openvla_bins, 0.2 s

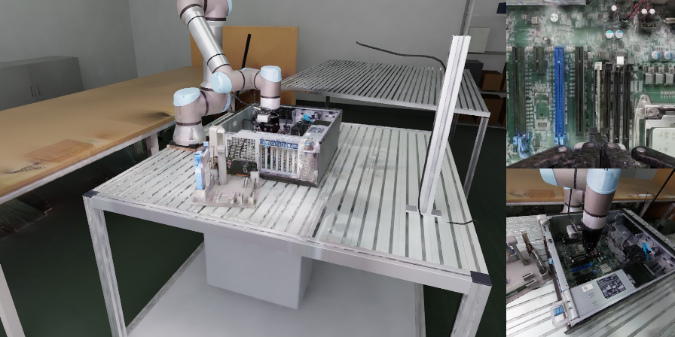R 65 -77 1461, -1 92 39, -93 -15 33, 2. Camera 570, 0 -92 -40

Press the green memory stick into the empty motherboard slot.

128 129 130 128 128 128 1
